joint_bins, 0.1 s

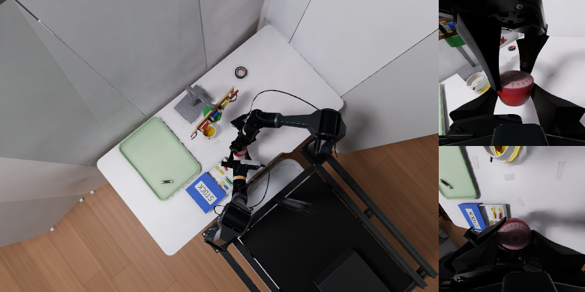R joints 36 102 -67 26 55 26, 234 -29 130, -16 39 -91, -9 -92 -38, 63. L joints -68 112 -25 -30 -62 16, 225 -17 105, 70 -62 -35, -70 -69 -17, 61. Camera 179 144 1284, 10 -9 -99, -65 -76 0

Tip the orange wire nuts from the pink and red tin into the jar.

128 128 128 128 128 128 57 128 128 128 128 128 128 71
